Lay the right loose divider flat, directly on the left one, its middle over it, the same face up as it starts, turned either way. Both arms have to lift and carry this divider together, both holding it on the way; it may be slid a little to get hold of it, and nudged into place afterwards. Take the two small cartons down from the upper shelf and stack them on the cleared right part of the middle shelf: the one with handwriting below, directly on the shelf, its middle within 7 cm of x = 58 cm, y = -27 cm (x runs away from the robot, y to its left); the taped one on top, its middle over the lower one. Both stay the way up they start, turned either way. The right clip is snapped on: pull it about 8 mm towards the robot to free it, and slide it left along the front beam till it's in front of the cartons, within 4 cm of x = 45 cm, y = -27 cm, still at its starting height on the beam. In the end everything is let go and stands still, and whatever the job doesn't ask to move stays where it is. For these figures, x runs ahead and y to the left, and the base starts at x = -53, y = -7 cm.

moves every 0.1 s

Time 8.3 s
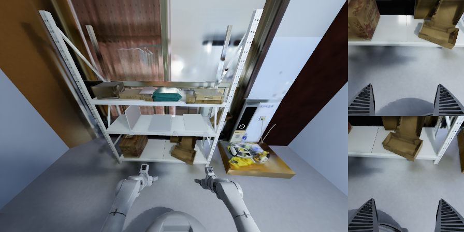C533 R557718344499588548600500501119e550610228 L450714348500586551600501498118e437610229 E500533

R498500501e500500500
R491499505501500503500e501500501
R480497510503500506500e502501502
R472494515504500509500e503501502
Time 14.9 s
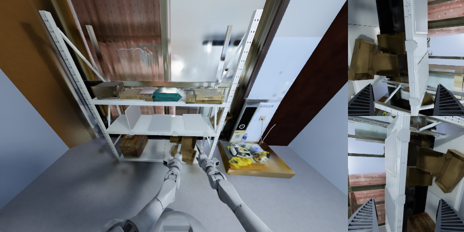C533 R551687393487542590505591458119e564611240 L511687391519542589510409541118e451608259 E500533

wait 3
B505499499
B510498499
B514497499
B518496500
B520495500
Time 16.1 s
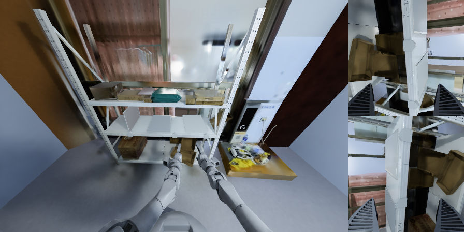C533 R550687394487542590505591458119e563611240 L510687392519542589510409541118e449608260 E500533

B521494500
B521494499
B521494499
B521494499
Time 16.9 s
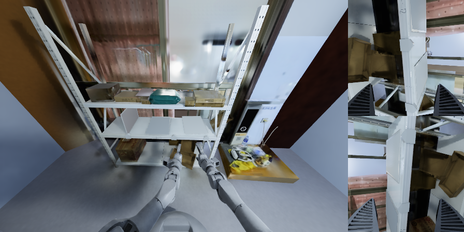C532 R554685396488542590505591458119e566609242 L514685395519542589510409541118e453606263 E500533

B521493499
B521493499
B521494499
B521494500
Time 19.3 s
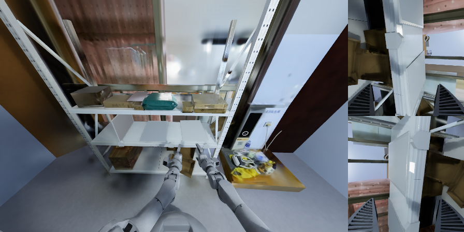C532 R552684397487542590505591458119e565608244 L512684396518542589509409541118e452605263 E500533

B521493499
B521494500
B521494500
B521494499
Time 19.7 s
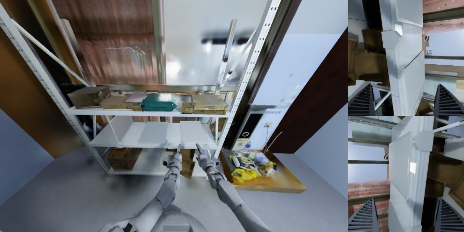C533 R550686395487542590505591458119e563610241 L510685393519542589510409541118e449606262 E500533

B521494499
B521494499
B521494500
B521494500
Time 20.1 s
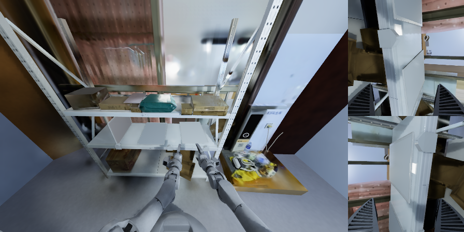C533 R552685396488542590505591458119e564609243 L512684395519542589510409541118e451605263 E500533

B521494499
B521494499
B521494499
B521494500
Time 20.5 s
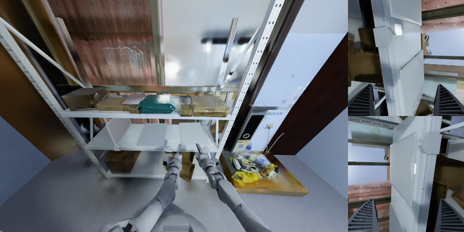C532 R551688399488542590505591458119e562612245 L511687398519542589510409541118e449608266 E500533

B521494499
B521494499
B521494499
B521494499
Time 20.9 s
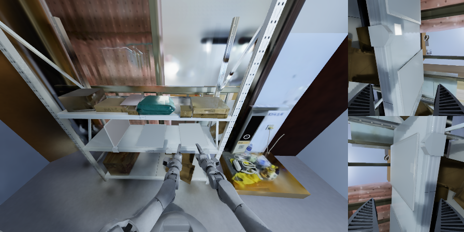C533 R554687396486542590506591458119e568611242 L514687393518542589509409541118e455608261 E500533

B521494500
B521494500
B521494499
B521494499
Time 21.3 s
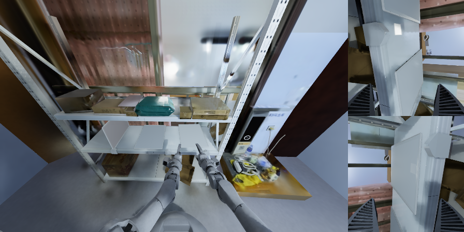C533 R553684394487542590505591458119e566608240 L514684392519542589510409541118e453605260 E500533

B521494499
B521494500
B521494500
B521493499
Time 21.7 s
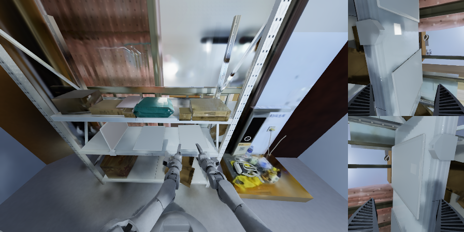C533 R553686399487542590505591458119e565610245 L513686397519542589510409541118e452607265 E500533

B521493499
B521493499
B521494499
B521494499
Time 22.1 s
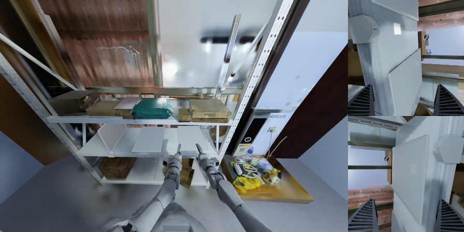C533 R554686396487542590505591458119e567610242 L514686394519542589510409541118e454607262 E500533

B521494500
B521494500
B521494499
B521494499
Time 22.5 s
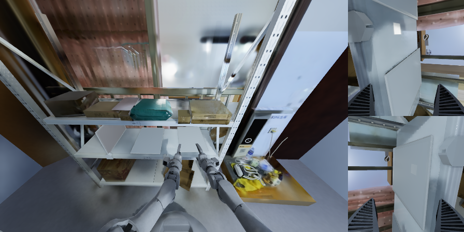C533 R554685395488542590505591458119e567609242 L514685394519542589510409541118e453606262 E500533

B521494499
B521494499
B521494499
B521494500
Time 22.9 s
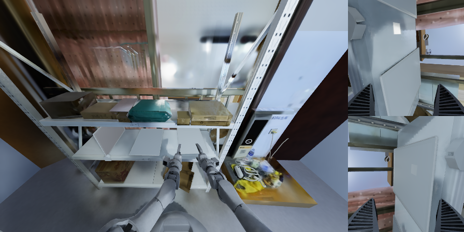C532 R555687392488542590505591458119e567611238 L515687390519542589510409541118e454608258 E500533

B521494500
B521494500
B521494499
B521494499
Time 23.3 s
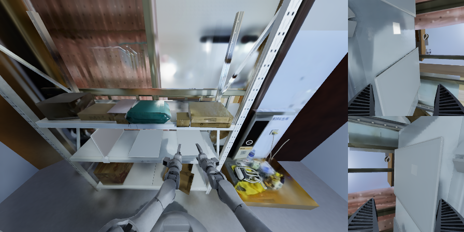C533 R553688395487542590505591458119e567612241 L513688393518542589509409541118e453609261 E500533

B521494499
B521494499
B521494499
B522494500
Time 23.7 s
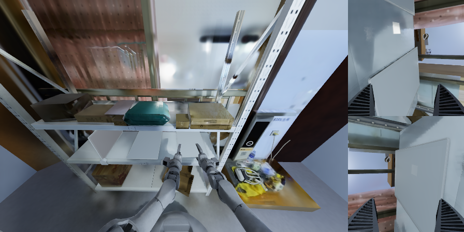C533 R550688398487542590505591458119e563612244 L510687396518542589509409541118e450608264 E500533

B522494499
B522494499
B521494499
B521494500
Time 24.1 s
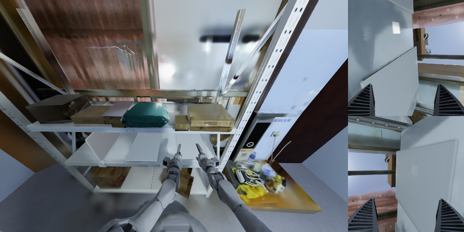C533 R554684393487542590505591458119e568608240 L515684392518542589509409541118e454605259 E500533

B521494500
B521494499
B521493499
B521493499
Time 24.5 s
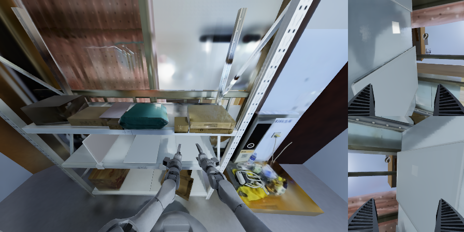C533 R555687397487542590505591458119e569611244 L515687395518542589509409541118e456608263 E500533

B521493499
B521494500
B521494499
B521494499
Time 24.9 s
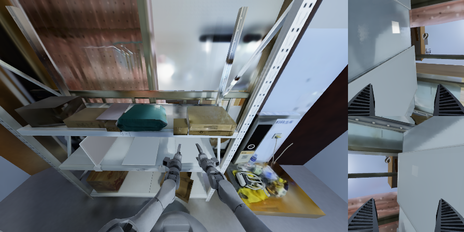C533 R552685396487542590505591458119e565609242 L512684394518542589510409541118e451605262 E500533

B521494499
B521494500
B521494500
B521494499
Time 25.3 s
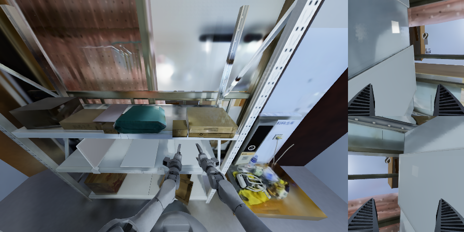C533 R553688394487542590505591458119e567612241 L513687392518542589509409541118e454608260 E500533

B521494499
B521494499
B521494499
B521494500
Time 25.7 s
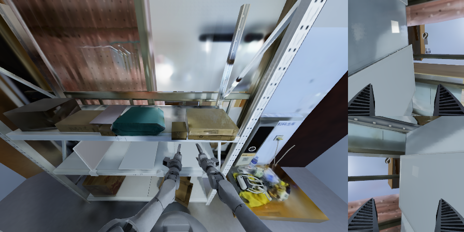C533 R553688395488542590505591458119e565612241 L513688393519542589510409541118e452609261 E500533

B521494499
B521494499
B521494500
B521494500
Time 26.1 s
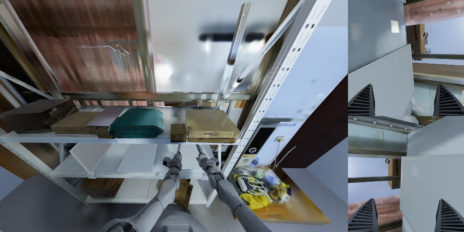C533 R554686396487542590505591458119e567610243 L514686395518542589509409541118e454607262 E500533

B521494499
B521494499
B521494499
B516495499
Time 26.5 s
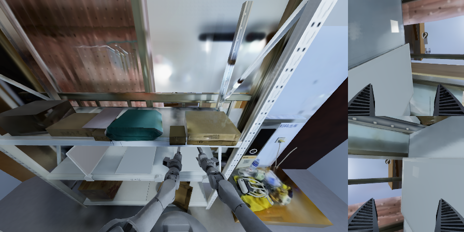C533 R554687395487542590505591458119e568611241 L514687393518542589509409541118e455608260 E500533

B511496500
B507497500
hold
hold
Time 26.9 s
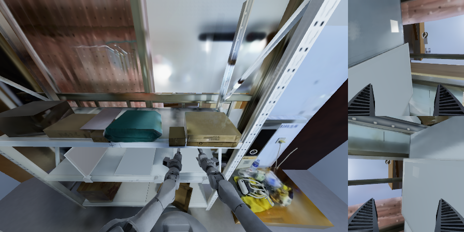C533 R550688395486542590506591458119e565612242 L511688393517542589509409541118e452609260 E500533

hold
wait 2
R500506500 L500506501
R501512500 L500511501
R499515501 L501512502500501499500
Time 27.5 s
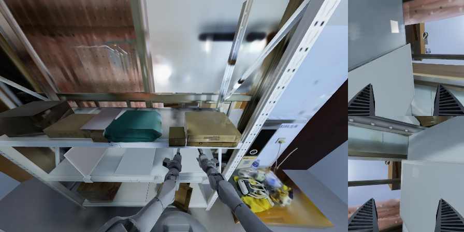C533 R552691395487542590506591458119e565612243 L510691393517542589509409541118e453608262 E500533

R498514501 L502511502
R497511499 L502509500
R496509497 L503508499
R496509497 L502508498
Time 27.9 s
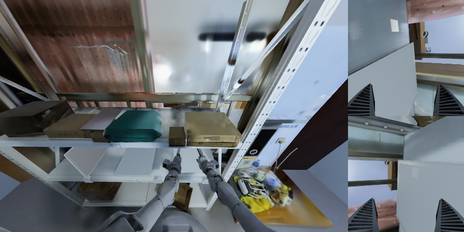C533 R552695395487542590506591459119e564612245 L510695392518541589509409540118e454608264 E500533

R496509496 L501508498
R491509493 L496506496
R486508490 L491506494
R482508488 L487506492
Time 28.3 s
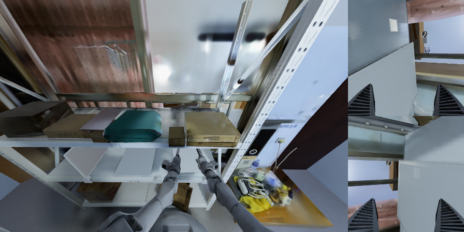C532 R550695394487540591506592460118e562612245 L509695392518540590509408539118e453608263 E500533

R481508487 L486506492
R481508487 L486506491
R482508487 L486506491
R486508489 L490506493
